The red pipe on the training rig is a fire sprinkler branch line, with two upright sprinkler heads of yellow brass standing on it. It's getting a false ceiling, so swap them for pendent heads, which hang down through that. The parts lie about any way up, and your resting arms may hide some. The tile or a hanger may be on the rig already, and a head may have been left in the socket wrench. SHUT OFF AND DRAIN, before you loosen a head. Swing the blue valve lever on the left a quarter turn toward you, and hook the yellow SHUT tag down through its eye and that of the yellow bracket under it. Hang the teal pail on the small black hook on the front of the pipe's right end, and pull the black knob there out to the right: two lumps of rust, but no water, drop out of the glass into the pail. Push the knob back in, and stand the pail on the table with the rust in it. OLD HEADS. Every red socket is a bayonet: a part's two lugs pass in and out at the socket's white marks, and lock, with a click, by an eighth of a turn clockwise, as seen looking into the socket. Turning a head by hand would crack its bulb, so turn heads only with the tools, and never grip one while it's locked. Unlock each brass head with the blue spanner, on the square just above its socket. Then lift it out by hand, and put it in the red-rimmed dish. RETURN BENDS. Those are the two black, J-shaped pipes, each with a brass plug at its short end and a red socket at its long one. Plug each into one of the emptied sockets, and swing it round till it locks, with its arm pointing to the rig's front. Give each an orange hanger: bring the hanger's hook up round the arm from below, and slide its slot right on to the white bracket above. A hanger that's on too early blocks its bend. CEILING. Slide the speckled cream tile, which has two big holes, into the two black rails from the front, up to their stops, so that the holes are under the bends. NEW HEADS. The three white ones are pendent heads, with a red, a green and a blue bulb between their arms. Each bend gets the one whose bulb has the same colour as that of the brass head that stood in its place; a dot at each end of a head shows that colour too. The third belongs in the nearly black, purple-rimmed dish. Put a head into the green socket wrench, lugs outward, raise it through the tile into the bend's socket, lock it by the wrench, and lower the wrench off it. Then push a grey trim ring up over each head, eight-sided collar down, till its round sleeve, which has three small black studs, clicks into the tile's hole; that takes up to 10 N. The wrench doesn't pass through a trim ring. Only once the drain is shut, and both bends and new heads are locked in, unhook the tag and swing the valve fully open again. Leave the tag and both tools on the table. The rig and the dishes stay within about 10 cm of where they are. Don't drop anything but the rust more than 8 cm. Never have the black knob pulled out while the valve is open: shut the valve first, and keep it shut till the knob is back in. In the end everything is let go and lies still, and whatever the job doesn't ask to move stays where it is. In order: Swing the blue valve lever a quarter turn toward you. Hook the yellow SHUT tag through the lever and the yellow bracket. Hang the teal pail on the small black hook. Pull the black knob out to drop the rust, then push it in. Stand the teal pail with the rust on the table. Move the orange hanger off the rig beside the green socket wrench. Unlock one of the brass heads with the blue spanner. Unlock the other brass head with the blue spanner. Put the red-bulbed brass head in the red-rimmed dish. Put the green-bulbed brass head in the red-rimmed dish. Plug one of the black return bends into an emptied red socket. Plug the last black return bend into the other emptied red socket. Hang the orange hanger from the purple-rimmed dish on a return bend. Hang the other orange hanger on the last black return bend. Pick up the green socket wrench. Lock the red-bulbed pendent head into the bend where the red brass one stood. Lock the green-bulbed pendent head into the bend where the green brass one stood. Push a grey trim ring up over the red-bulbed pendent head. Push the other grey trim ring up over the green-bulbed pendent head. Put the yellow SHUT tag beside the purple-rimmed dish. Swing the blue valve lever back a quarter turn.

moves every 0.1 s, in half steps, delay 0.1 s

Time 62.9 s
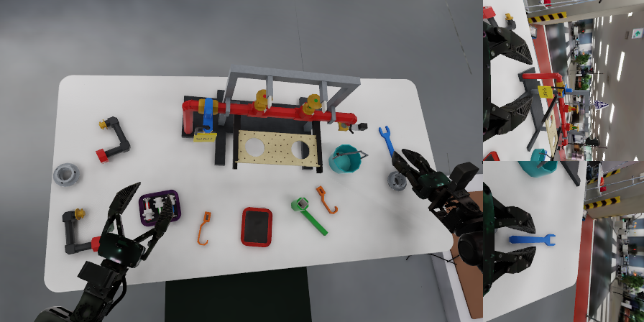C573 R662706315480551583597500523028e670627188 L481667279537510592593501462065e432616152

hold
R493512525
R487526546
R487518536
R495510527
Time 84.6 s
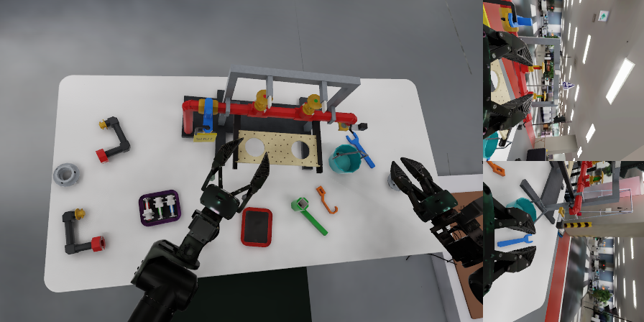C573 R639678299464528589593498537026e680610175 L535650303551476583585500448058e466652173

R498444459513512507500 L499494579502500498500
R497464473509506506500 L499494557
R498482487506502503500 L499500526
R501496496 L500498508
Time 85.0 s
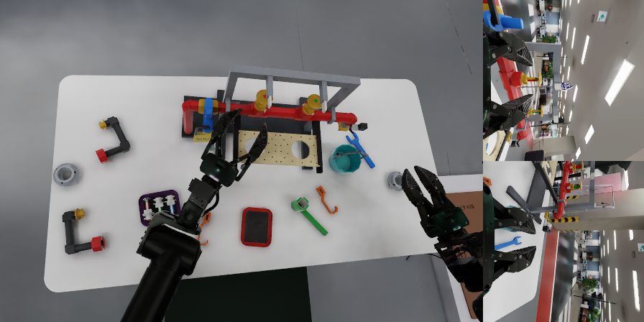C573 R638667291469518594595500531026e681605168 L534650318551475583585500448058e471654185

hold
hold
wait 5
L510496514488504510500
L517492528474508519500
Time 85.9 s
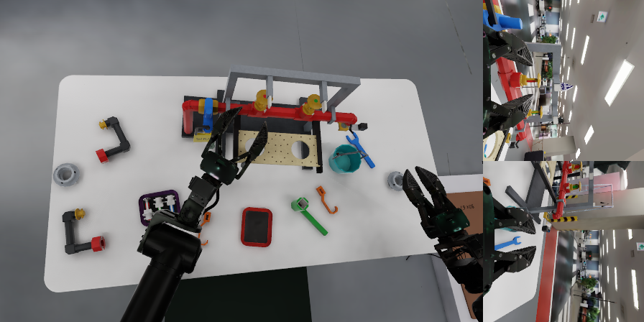C573 R638666291470517594595500531026e681605168 L535651319551478583585499447058e471653187

L520470532476508520500
L524468535481508517500
L523478529490506510500
L515484525
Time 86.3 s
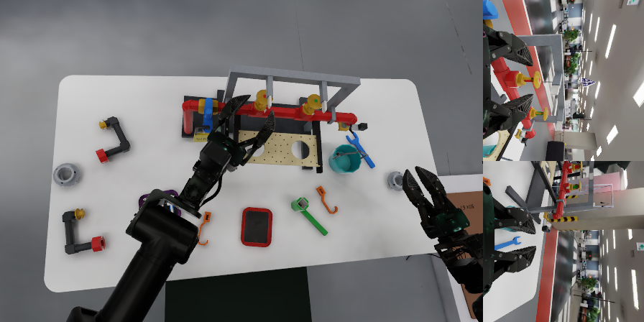C573 R638666291470517594595500531026e681605168 L539649325557499582582499443058e465649193

L511498514
L507504507
L501502504500500502460
L502502502500500500460
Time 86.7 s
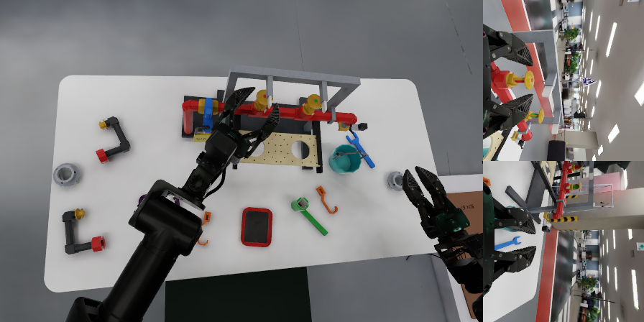C573 R638666291470517594595500531026e681605168 L541647328558499582582500442054e466648197

L500502500500500500467
L500502500500500502479
L500502500500498502479
L500502500500498500479
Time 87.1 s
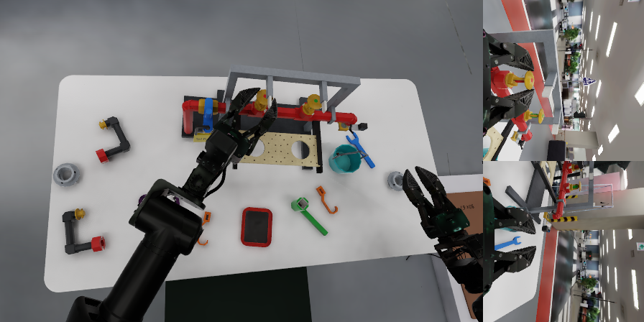C573 R638666291470517594595500531026e681605168 L541647328557499582582500443038e466648197

L500490500
L500480500
L500472500
L500464500
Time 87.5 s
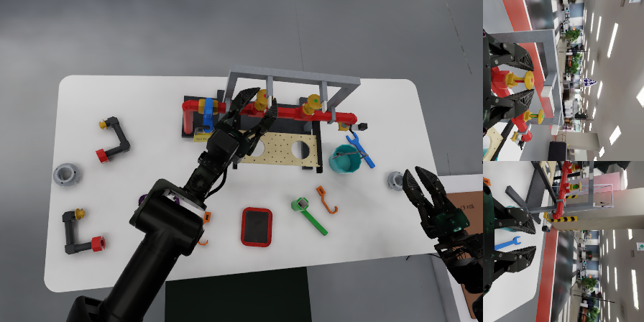C573 R638666291470517594595500531026e681605168 L541647328557501582582500443038e466648197

L500466500
L500468500
L500468500
L500468500505502497490
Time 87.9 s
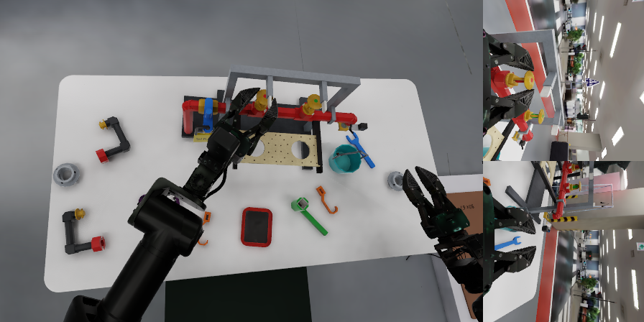C573 R638666291470517594595500531026e681605168 L541647328557503582582499443038e465647197

L500468500507502497490
L502468500506500499490
L502468500507500497490
L502468500507500497490
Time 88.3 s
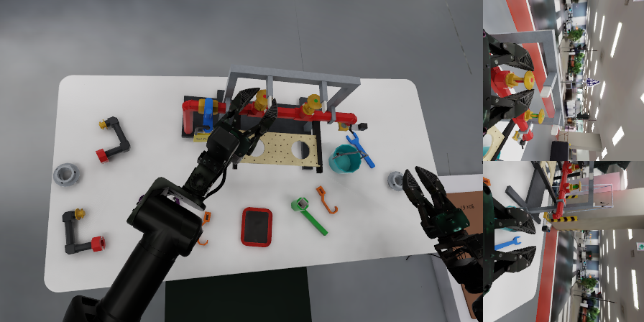C573 R638666291470517594595500531026e681605168 L541647328557503582582499443038e464647197

L502470502507500497490
L502470502507500497490
L489472486506506503490
L475472469507510507490
L468472463509518516490
L464518467501522527489
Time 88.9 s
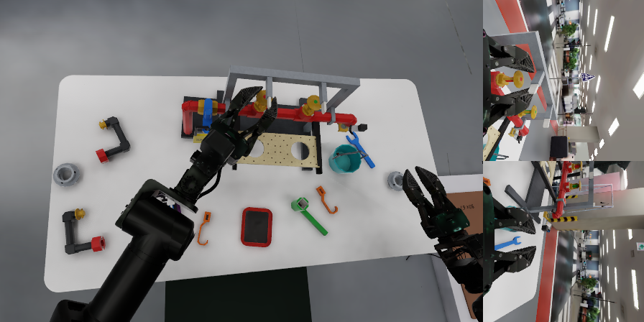C573 R638666291470517594595500531026e681605168 L539640324563500578578506438027e459644196

L456516475501526535500
L457516480502532541500
L500500500500500500500
L500500500500500500500
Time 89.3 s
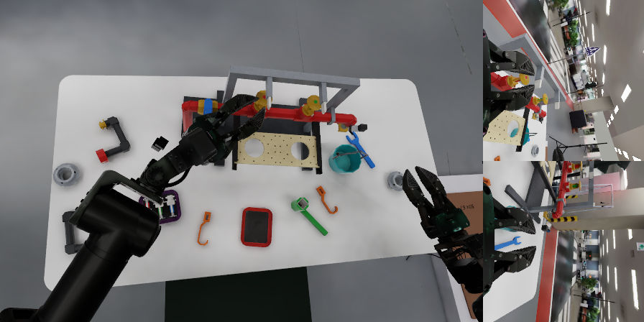C573 R638666291470517594595500531026e681605168 L534635318575507566563524426020e448635197

L508538477492514511500
L493564482488514520500
L483556503490500510500e494496497
L489544506491496504500
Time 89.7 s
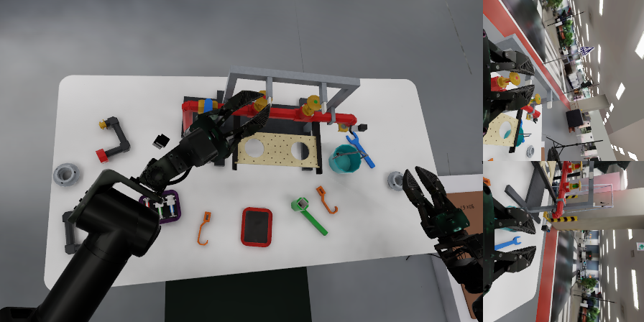C573 R638666291470517594595500531026e681605168 L536632316578506562559526424020e448635197

L489540506491496504500
L489540506491496504500
L489540506491496502500
L466540487490494500522
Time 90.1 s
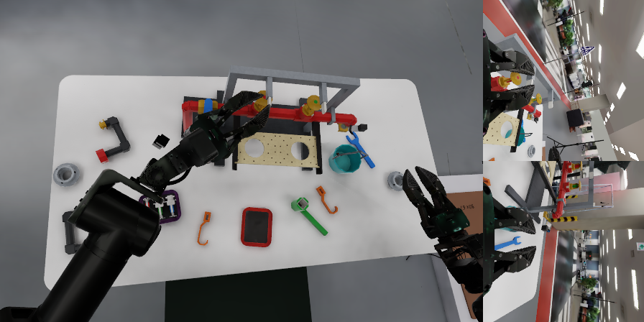C573 R638666291470517594595500531026e681605168 L536633316578507562559526424020e447635196

L441546468488490498522
L424546449491486494516
L418548439492482490506
L407570431486476489500
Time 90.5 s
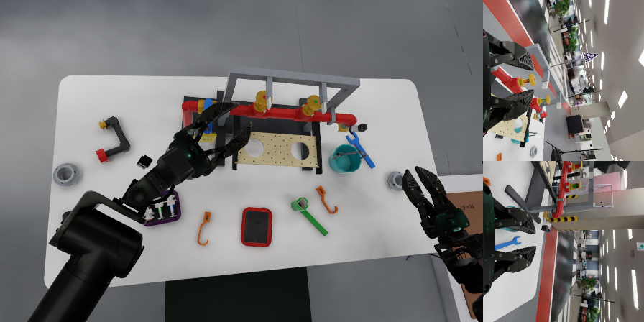C573 R638666291470517594595500531026e681605168 L524639309573507568566520428041e441633186

L400578428484474487500
L399584423483472491500
L398588425483470493500
L401584422484472497500e486460416
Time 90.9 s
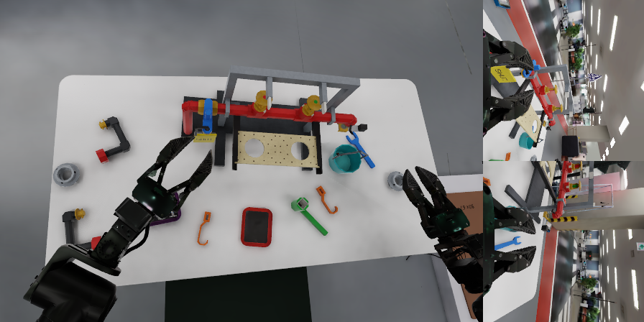C573 R638666291470517594595500531026e681605168 L504651296558506581581508441042e435626166

L399586421484472499500
L409574432485476501500
L420570440485480503500
L439552456489484504500
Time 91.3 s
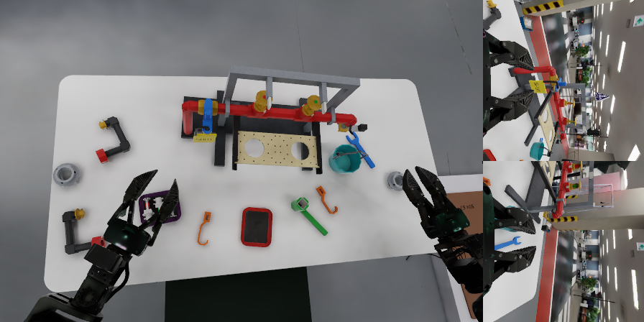C573 R638666291470517594595500531026e681605168 L485663283543512590590503457042e433619152

L457540467491488502500
L477522483496494501500
L489514494
L494510499
